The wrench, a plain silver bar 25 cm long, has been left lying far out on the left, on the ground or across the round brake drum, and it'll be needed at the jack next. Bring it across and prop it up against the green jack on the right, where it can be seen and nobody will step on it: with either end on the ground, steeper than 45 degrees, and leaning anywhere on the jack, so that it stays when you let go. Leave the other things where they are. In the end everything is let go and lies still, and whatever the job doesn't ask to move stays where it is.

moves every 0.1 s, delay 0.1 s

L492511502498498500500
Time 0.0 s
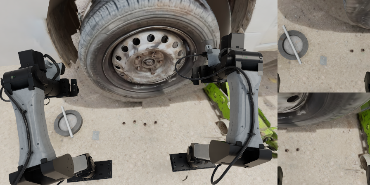C558 R562634352494588547599501511098 L417637337497590544599498510098

L484521504496497499500
L470540508493493498492
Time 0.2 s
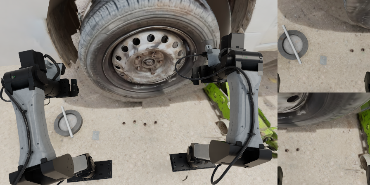C558 R562634352494588547599501511098 L417638337497590543599498511098

L459552512492491498492
L454559516491491498491
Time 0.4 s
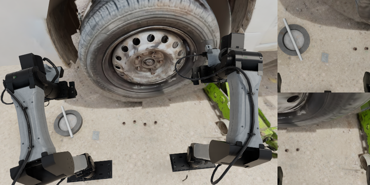C558 R562634352494588547599501511098 L412645337496593537599497517093

L452559519492492498495
L450558520493492499493
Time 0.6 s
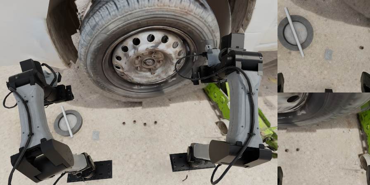C558 R562634352494588547599501511098 L405656338497596529597496523088

L449558519493492499500
L449559517492491500494
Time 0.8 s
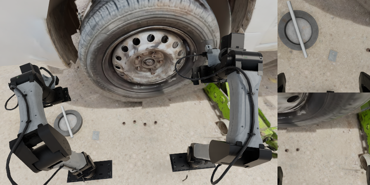C558 R562634352494588547599501511098 L395669340498597522595495530083

L449560517492491500500
L452563514491491500493
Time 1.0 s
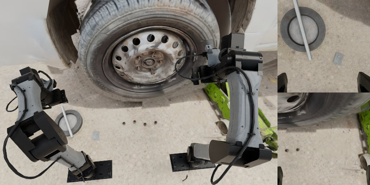C558 R562634352494588547599501511098 L389677342499598518594495534081

L454565513490490499495
L463560511491491500493
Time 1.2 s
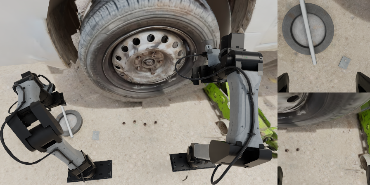C558 R562634352494588547599501511098 L383688343500599511592496538076

L470554510493491501495
L481542507495492502493
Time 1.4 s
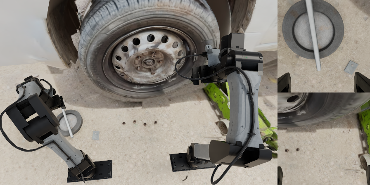C558 R562634352494588547599501511098 L378700344502600504591496542072

L486535505496492502495
L490525503497493502493
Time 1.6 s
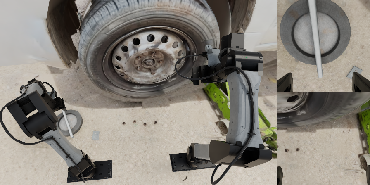C558 R562634352494588547599501511098 L376707345502600502589497545068

L493519501498494501495
L496511500498496500500
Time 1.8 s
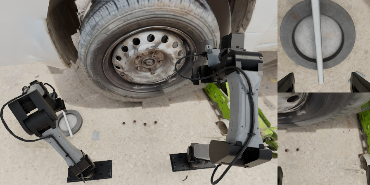C558 R562634352494588547599501511098 L375711346501600501588499547064

L498507498498497500500
L499505497498497500500
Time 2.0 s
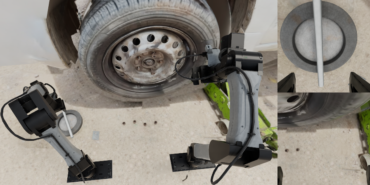C558 R562634352494588547599501511098 L374712346500600501588499548063

L499504497498498499500
L500504496498498499500
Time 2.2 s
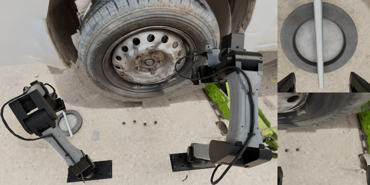C558 R562634352494588547599501511098 L374712347500600501587499549063

L500504495497499499500
L501504495497499499500
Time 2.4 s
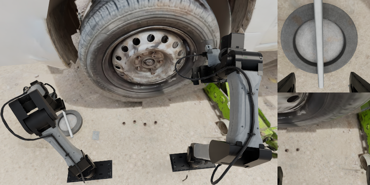C558 R562634352494588547599501511098 L374713347500600501587500549063

L501504495497499499500
L501504495497499499500
L501504495497499499500
L501504496497499499500
L501504496498499498500
L500502497
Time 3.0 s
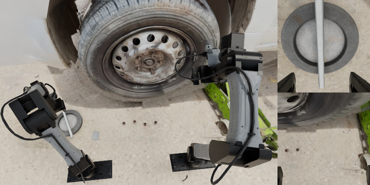C558 R562634352494588547599501511098 L374713346500600501587500549063

L500500498
hold
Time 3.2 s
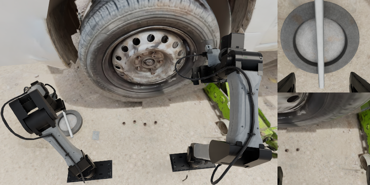C558 R562634352494588547599501511098 L374713346500600500587500549063

hold
L500515498
L500530497
L500530497
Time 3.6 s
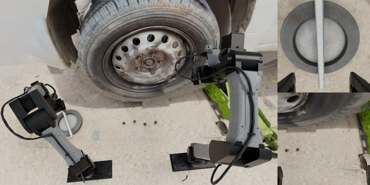C558 R562634352494588547599501511098 L374715346500600500587500549063

L499536497499499500493
L497536500501500501493
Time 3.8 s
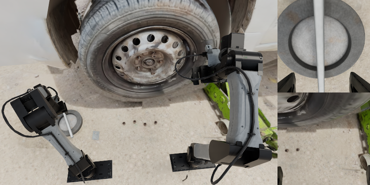C558 R562634352494588547599501511098 L375721345502600498587500549061

L496528501
L497529500
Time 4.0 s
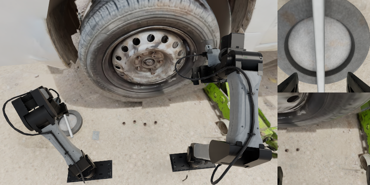C558 R562634352494588547599501511098 L375726345502600498587500549056

L497526500
L497526501
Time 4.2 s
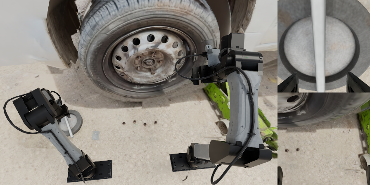C558 R562634352494588547599501511098 L375730345502600498587500549056

L498524500
L498519500
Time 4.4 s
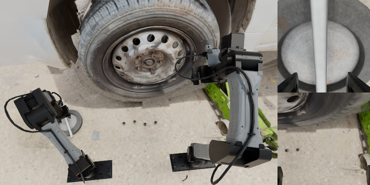C558 R562634352494588547599501511098 L375735345501600499587500549056

L498515500
L499510499
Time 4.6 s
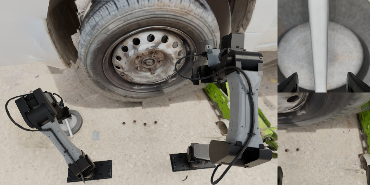C558 R562634352494588547599501511098 L374737345501600499587500550056

L500510498
L500511498
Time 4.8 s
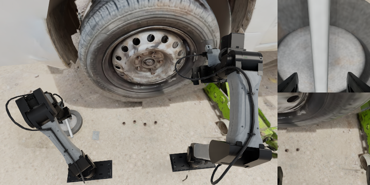C558 R562634352494588547599501511098 L374738345501600499587500550056

L500512497
L501509497499500500460
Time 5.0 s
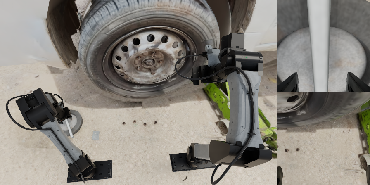C558 R562634352494588547599501511098 L374739345501600499587500550056

L500505497500500500460
L500503497500500500463
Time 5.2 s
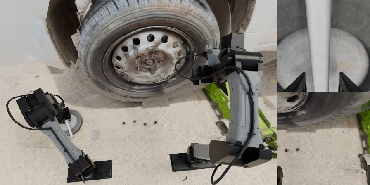C558 R562634352494588547599501511098 L374740345501600499587500550028

L501503497500500500483
L501503497500501499485
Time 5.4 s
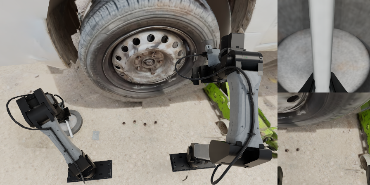C558 R562634352494588547599501511098 L374740345500600499586500550016

L501503497500501499485
L501503497499501500485
L500500499
L499497501
L499497502
L498497503
L498497503
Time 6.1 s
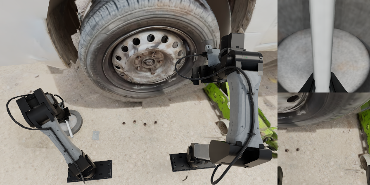C558 R562634352494588547599501511098 L374740345500600499586500550016

L498497503
L498497503
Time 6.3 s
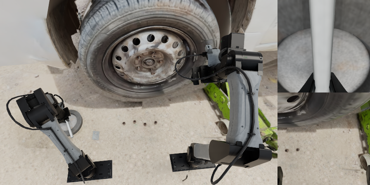C558 R562634352494588547599501511098 L374740345500600499586500550016

L499497503
L499498502
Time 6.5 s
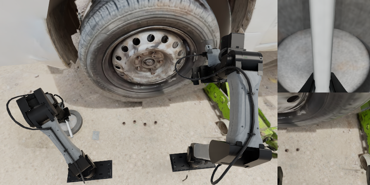C558 R562634352494588547599501511098 L374740345501600499586500550016

L499498502
L499498502
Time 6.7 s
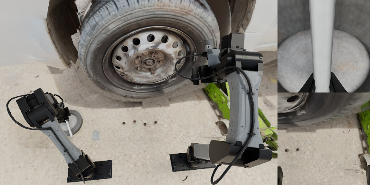C558 R562634352494588547599501511098 L374740345500600499586500550016

L499498502
L499498502
L499498502
L499498502
L499498501
L500498501
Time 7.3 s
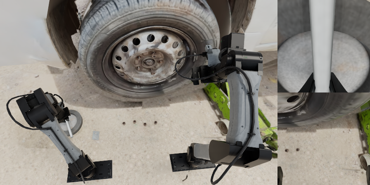C558 R562634352494588547599501511098 L373740346500600499587500550016

hold
hold
